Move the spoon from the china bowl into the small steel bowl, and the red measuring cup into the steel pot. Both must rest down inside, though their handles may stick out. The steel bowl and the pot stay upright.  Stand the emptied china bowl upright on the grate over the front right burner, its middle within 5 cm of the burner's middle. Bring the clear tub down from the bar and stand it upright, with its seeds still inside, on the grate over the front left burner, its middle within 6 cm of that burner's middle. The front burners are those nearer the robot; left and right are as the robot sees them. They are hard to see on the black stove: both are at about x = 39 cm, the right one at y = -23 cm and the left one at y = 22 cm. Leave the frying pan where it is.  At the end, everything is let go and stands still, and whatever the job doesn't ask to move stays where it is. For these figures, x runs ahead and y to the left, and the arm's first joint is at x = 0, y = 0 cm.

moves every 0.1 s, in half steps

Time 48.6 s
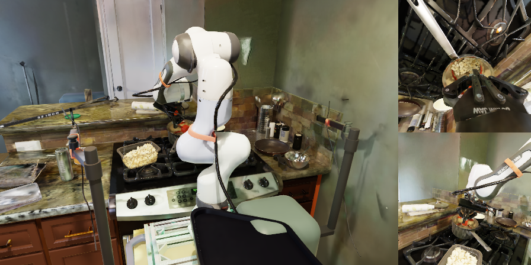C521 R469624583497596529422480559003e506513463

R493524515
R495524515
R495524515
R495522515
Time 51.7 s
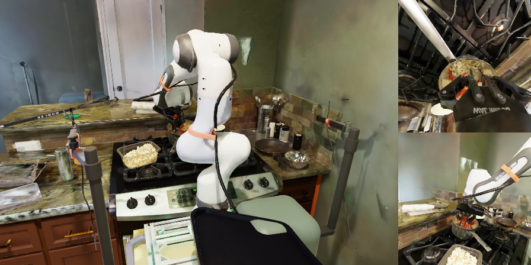C521 R468629585497596529423479560021e506514468

hold
hold
R499456498500500504500
R501412497498502507500
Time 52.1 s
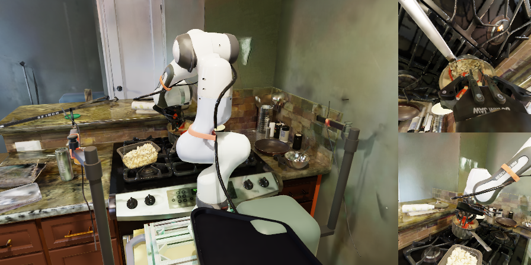C521 R468627584497596529423479561022e506513466

R527386503497502510500
R555378510498502511500
R580418513498500511500
R593462515498500511500
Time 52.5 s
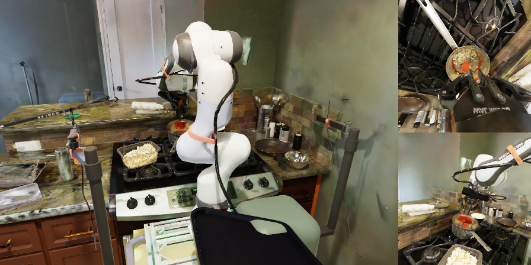C521 R476611585493596528426476562022e507512458

R593496515498500511500
R591514515498500511500
R588518514498498511500
R589518516498498511500
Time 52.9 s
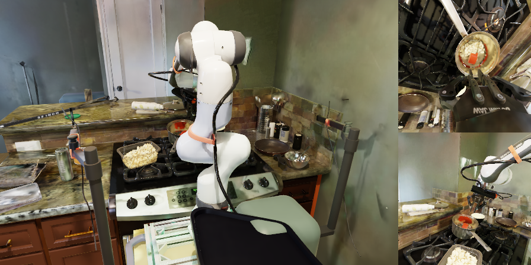C521 R491610587489596527427474564022e509512457

R587516517498498511518
R589518521497500510518
R589518521497500510515
R588520525497500510507
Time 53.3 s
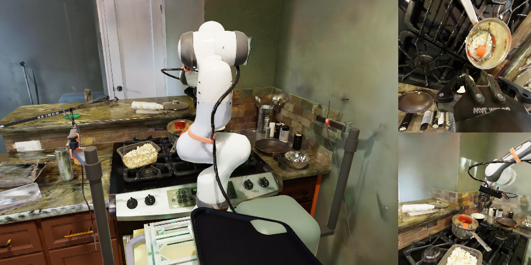C521 R505611588486595527429471565040e511512458

R590518529498500511500
R591516533498500511500
R592516534498500511500
R592518534498500511500
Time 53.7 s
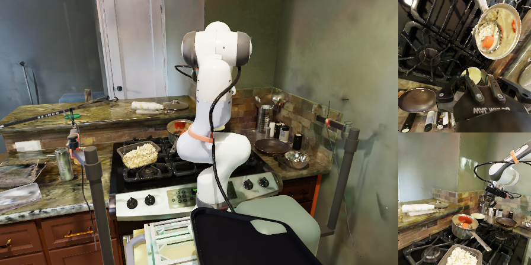C521 R519612589482595526432469566040e514512461

R587518534497498510500
R565516531498498507500
R554516531498498507500
R547516530500498506500
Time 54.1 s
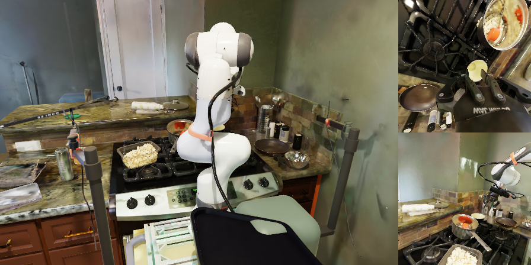C521 R530613591479595525433467566040e516513465

R545514528500500506500
R544514526
R537514525
R532514522500498504500
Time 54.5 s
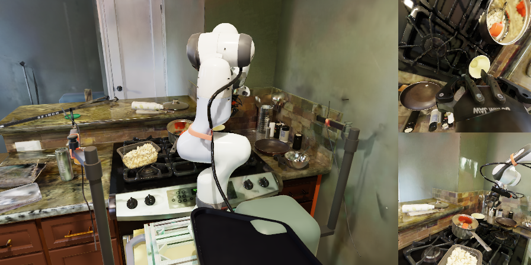C521 R535614592478594525434466567040e517513467

R527514522
R527514522
R527512522500500504500
R527512520
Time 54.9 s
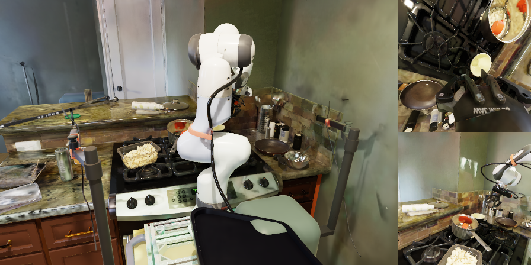C521 R538614593477594525434466567040e518514469

R520512520
R515512518
R511514517
R508512516
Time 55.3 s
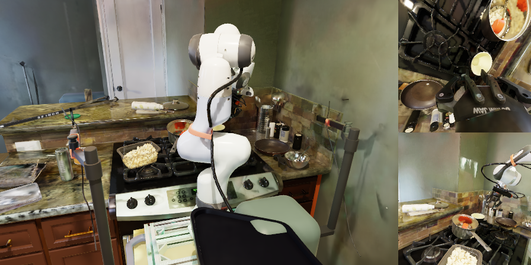C521 R539614593477594525434466567040e518514470

R508512516
R508512516
R507512514
R506510511
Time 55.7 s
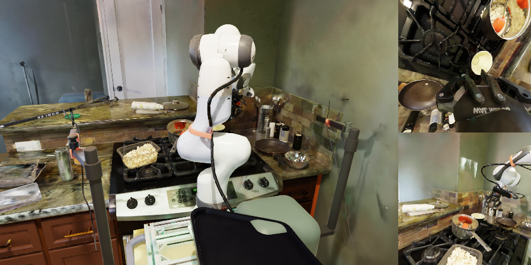C521 R540615594476594525434465567040e519514471

R503504508
hold
R496496501
R495496498
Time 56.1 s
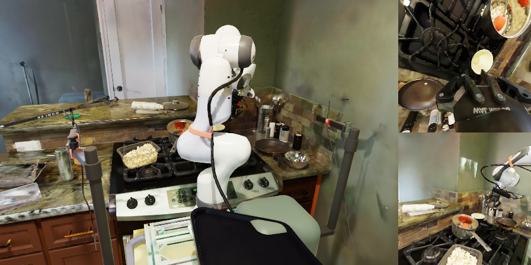C521 R541616595476594525434465567040e519515473

R497498497
R499498496
R499498496
R499498496
R499498496
R499498496
R499498496
R499498496
R499498496
R499498496
R499500496
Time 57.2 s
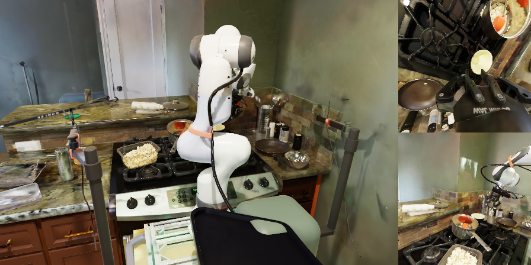C521 R540615596475594525434465566040e519515473

R499500496
R499502496
R499502496
hold
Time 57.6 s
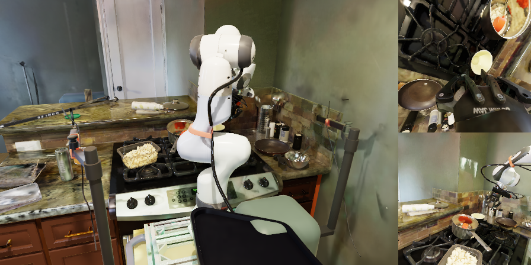C521 R540616595475594525434465567040e519515472

hold
hold
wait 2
R492526507
R483552513
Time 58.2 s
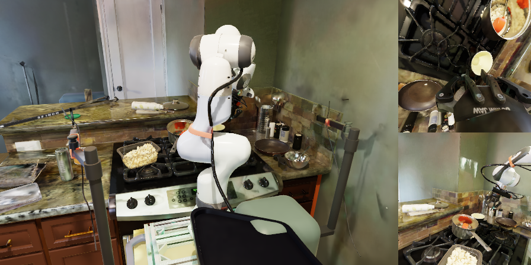C521 R539616594475594525434465567040e519515473

R479570518
R481578524
R486574526
R494552525
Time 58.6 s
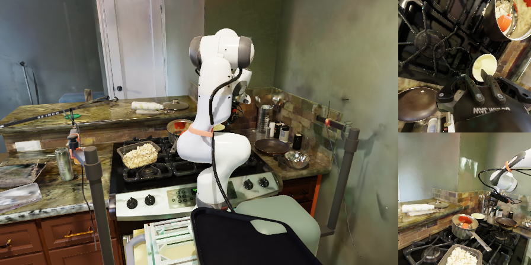C521 R536626595475594524435465568040e519516476

R496542525
R498536524
R496534525
R498534522
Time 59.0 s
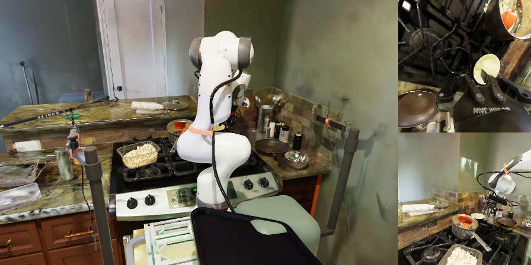C521 R535630596475594524436466568040e519517479

R498534522
R498532522
R498530522
R497528520
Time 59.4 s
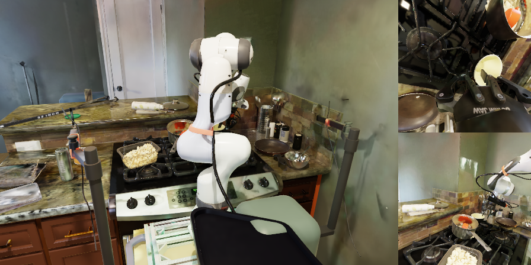C521 R534633597475594524436466568040e519518481

R499524520
R501518519
R502514516
R504512516
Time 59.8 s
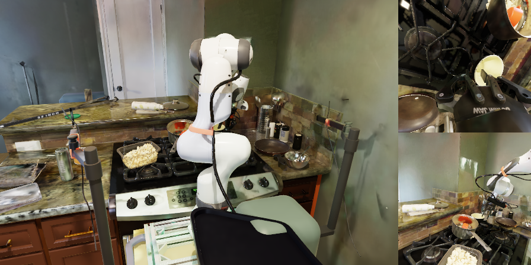C521 R534634597475594524436466568040e519518482

R502512516
R502512516
R503510514
R504508511
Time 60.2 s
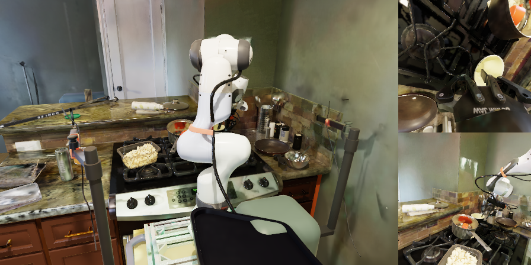C521 R534635599476594525434465567040e519518483

R505502509
R505498507
R504496505500500500460
R501496502500500500460
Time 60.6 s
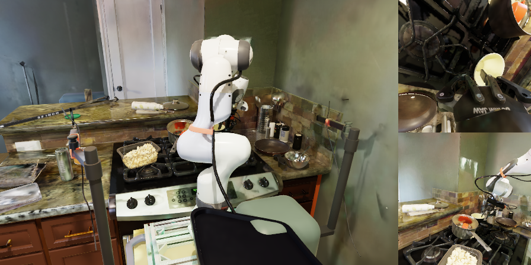C521 R534635600476594525434465567033e519519484

R499498498498500501463
R499500496498500501472
R499500496498500501481
R499500496498500501491
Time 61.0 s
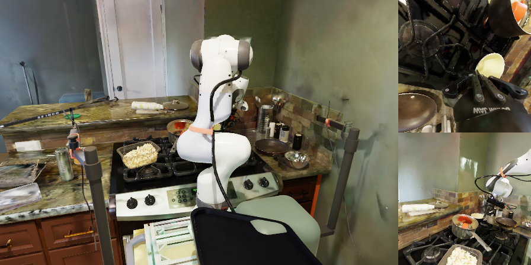C521 R534635600476594525434465567004e519519484

R499500496
R499498496
R499498496
R499498496
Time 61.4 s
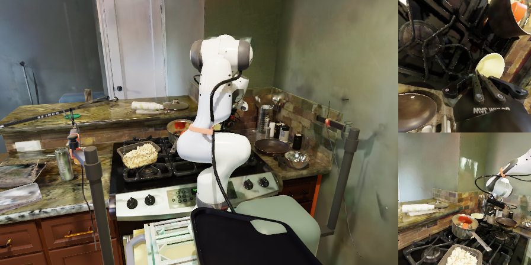C521 R534635600476594525434465567004e519519484

hold
hold
R502472493
R507444489
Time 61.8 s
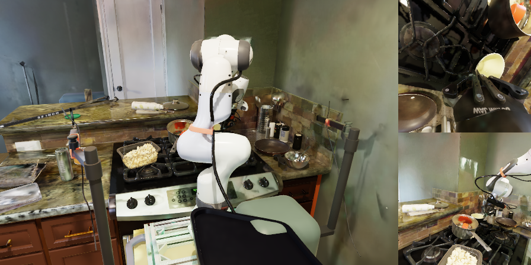C521 R534635599475594524434465567004e519518483

R517438464
R525438442
R532454418
R534472400
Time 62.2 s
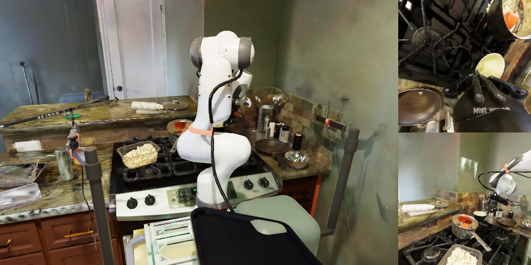C521 R538629594475594524435465567004e519516477

R533484392
R531490388
R531490388
R530488391
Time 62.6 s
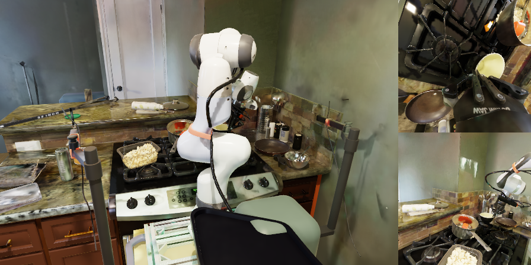C521 R543629580475594523435466568004e519514468

R530486391
R528486392506496498497
R529486393506496498497
R527486394
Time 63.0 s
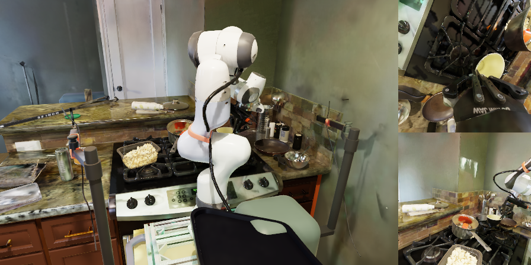C521 R548629567475594523435466568004e518512458

R516486422
R512492429
R511498436
R513504438
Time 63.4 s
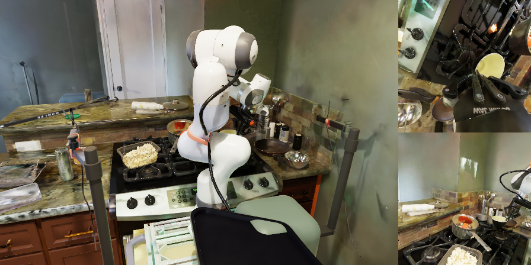C521 R551629557475594523435466568004e516512451

R511502453
R507508467
R503512480
R503516486
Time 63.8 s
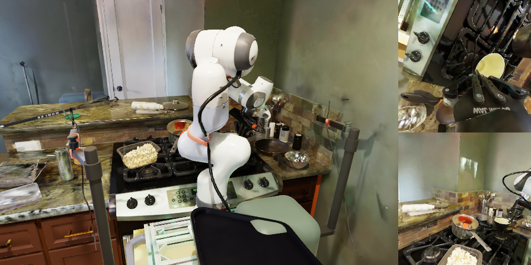C521 R552632553474594522434466567004e516512449

R505516490506500498497
R506516493508500497497
R506516498508500497497
R506518500508500497497
